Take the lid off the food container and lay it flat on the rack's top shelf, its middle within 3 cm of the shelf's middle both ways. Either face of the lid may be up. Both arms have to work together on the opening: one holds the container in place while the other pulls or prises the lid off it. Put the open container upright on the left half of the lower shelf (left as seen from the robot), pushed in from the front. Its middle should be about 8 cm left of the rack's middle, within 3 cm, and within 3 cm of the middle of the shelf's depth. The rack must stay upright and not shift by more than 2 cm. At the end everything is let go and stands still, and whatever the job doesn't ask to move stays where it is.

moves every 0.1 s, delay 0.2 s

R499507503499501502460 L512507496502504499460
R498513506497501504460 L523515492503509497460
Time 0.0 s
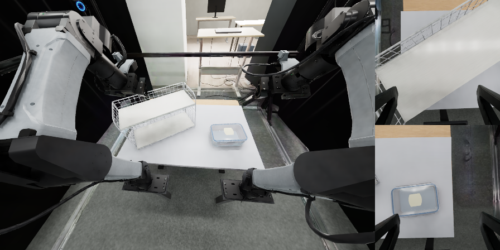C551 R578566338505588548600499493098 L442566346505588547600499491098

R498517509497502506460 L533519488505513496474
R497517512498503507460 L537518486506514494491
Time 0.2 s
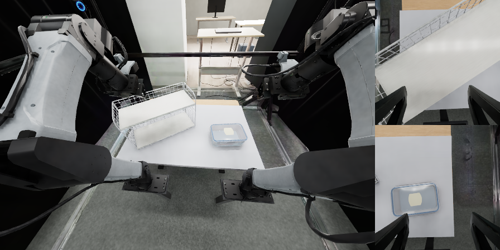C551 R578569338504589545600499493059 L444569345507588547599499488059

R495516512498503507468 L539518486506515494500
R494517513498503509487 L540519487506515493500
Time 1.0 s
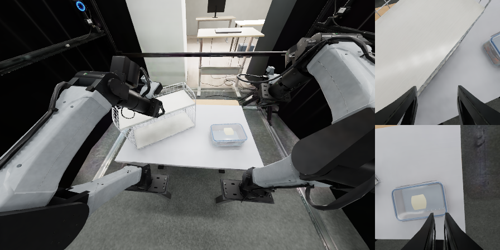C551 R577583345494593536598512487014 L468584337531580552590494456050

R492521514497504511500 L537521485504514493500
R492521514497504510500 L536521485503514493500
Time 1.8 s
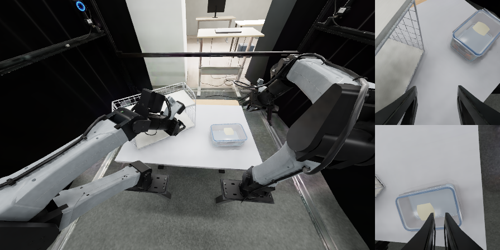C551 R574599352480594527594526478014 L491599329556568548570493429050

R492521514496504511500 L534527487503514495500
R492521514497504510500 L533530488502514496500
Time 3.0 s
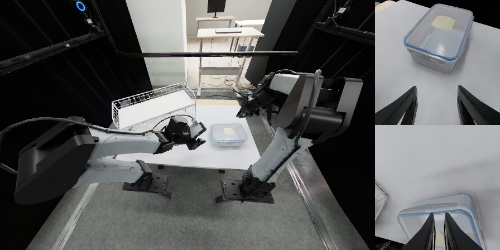C551 R571618360463591517585540467014 L517623326577554533541498409050

R495506508500502505500 L511513493501508499500
R495503508501502505500 L509511493501507499500
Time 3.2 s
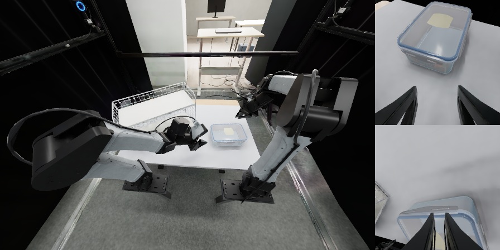C551 R570620360462591516585542466014 L519626326578554531538498408050

R496503507500502505500 L508510493501507499500
R496503508500502504500 L507508493501507499500
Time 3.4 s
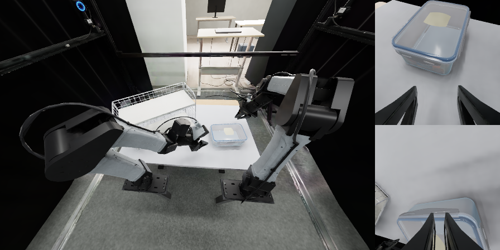C551 R570620361461591516584542466014 L520627326579553530536499407050

R496503508501502504500 L507508493501507499500
R497502509501502504500 L508508493501506499500
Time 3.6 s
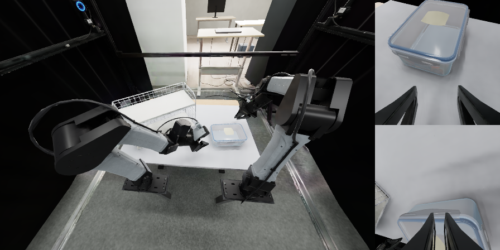C551 R570622361460590515583543465014 L521628326580553529535499406050

R497500508502501503500 L506506493500505500500
R497500507501501503500 L504504493499504500500
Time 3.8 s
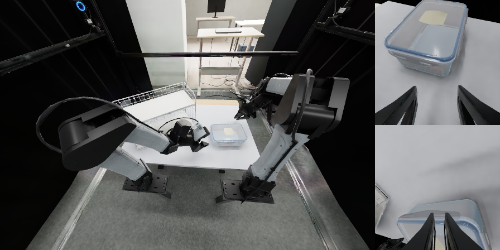C551 R570622361459590515583544465014 L522629326581552528533500406050

R497498507502501503500 L503501495500504500500
R497497507502501503500 L503501495500504500500
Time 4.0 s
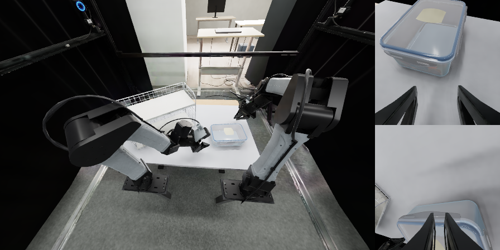C551 R570623361459590515583544464014 L522630326581552528532500405050

R497497507502501502500 L503501495500503500500
R498497507 L503501495500503500500
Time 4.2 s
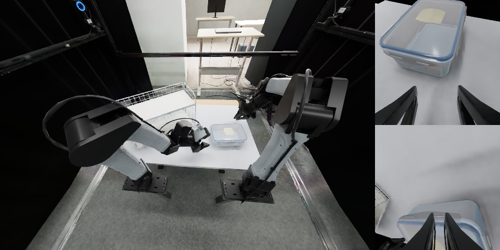C551 R569623361458590515582544464014 L522630326581552527532500405050

R498497506 L502501496
R499497505 L501501498
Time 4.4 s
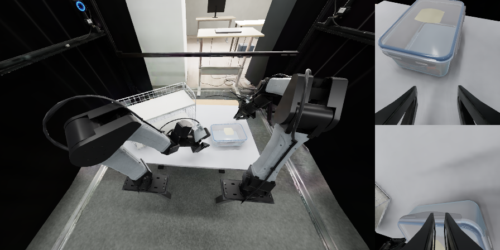C551 R569623362458589515582545464014 L522630325581552526531500405050

R499497505 L501500499
R500497504
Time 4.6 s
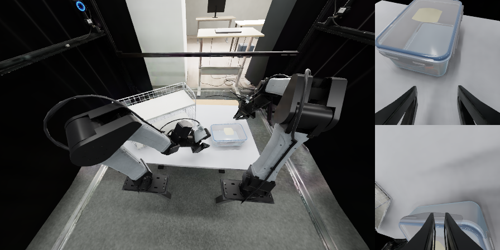C551 R569623362457589515581545464014 L522631325581552525530500405050

R500498502
hold
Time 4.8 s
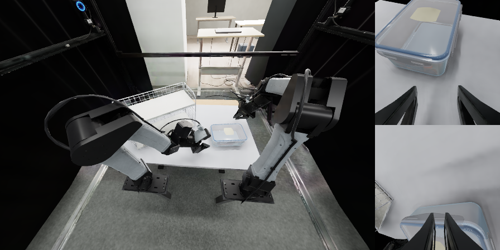C551 R569622363457589516581546464014 L523631325581552525529500404050

hold
hold
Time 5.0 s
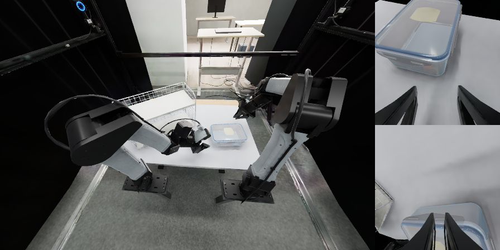C551 R569622363457589517581546464014 L523631325581552525529500404050

R500509500
R500518499
R499531493
R497542484495500502500
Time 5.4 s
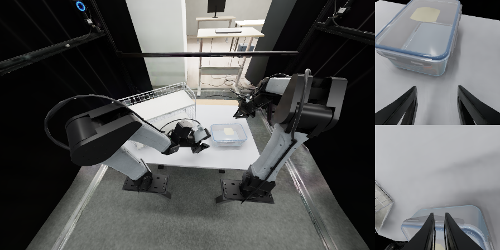C551 R570623366458589520582546466014 L523631325581552525529500404050

R497536473494503502500
R499525466495506502500
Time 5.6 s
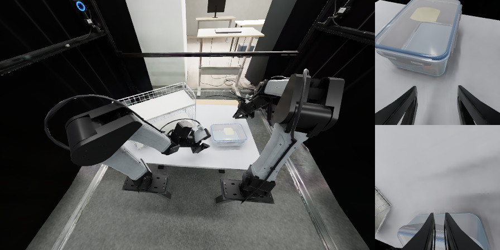C551 R570628365458589521582546466014 L523631325581552525529500404050

R503511464496511501500
R505500463498514501500
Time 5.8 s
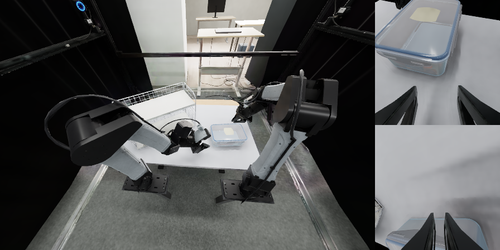C551 R569635362458589519581546464014 L523631325581552525529500404050

R511488468500515501500
R515483470500514502500
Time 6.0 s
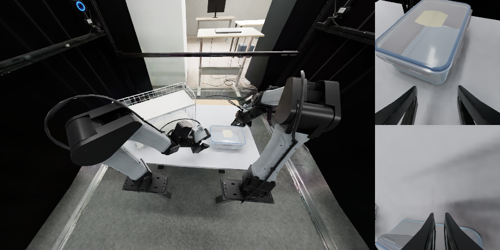C551 R569636356458589520578546459014 L523631325581552525529500404050

R522473475501506506500
R526465477502498509500
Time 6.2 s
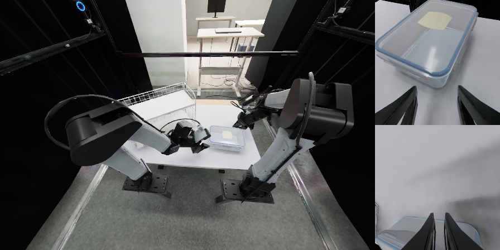C551 R571633353460588524575547454014 L523631325581552525529500404050

R523469479508491512500
R518476483515485513500
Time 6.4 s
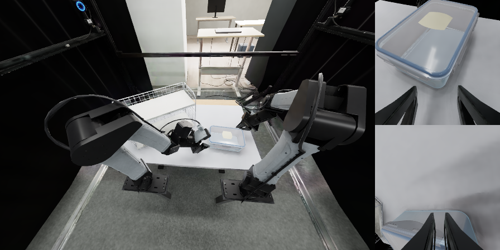C551 R575629347455587521570549448014 L523631325581552525529500404050

R510489476514482516500
R507495475515480517500
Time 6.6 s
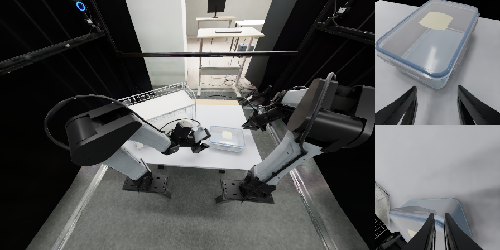C551 R579624344448582523568556453014 L523631325581552525529500404050

R506495478516481516500
R506495482517483513500
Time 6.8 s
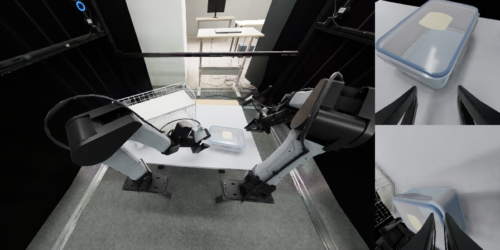C551 R580624339437575520564565459014 L523631325581552525529500404050

R506495485516486510500
R505496491513490505500
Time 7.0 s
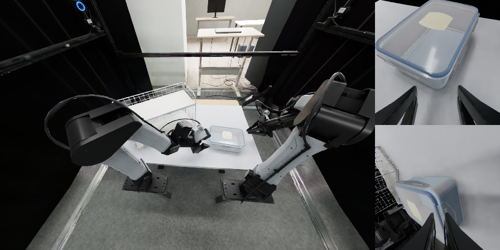C551 R581623336429568518560573467014 L523631325581552525529500404050

R504497492511492504500
R503497491508493505500
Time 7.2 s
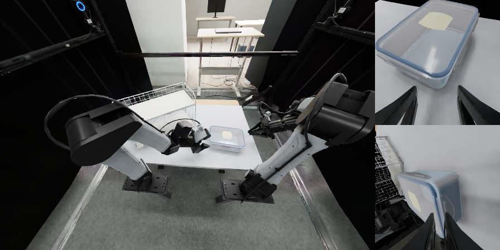C551 R581623334425563518559577475014 L523631325581552525529500404050

R503498489507494506500
R504499489506495506500
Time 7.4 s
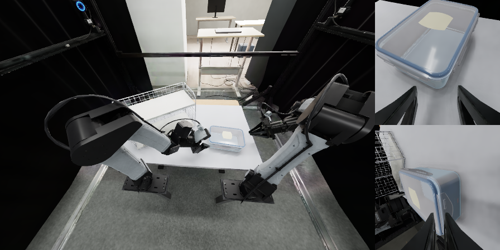C551 R582622333423561517558579479014 L523631325581552525529500404050

R504498489506495505500
R504498489506495505500
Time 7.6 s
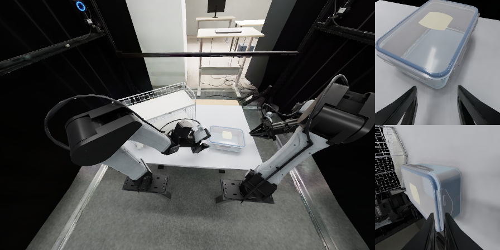C551 R582622331420558516555581482014 L523631325581552525529500404050

R503498490505496504500
R502499493504497503500
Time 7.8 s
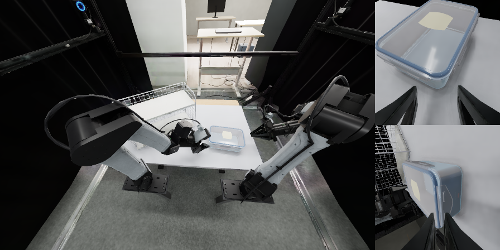C551 R582622330418555516553583485014 L523631325581552525529500404050

R501499494503498501500
R501499495
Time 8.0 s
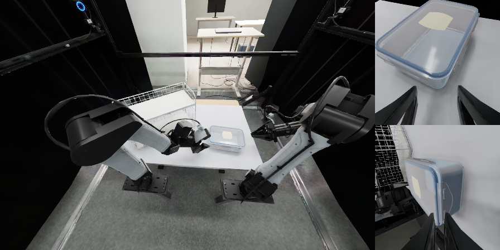C551 R583622330417554515552584488014 L523631325581552525529500404050

R501498495
R501498495
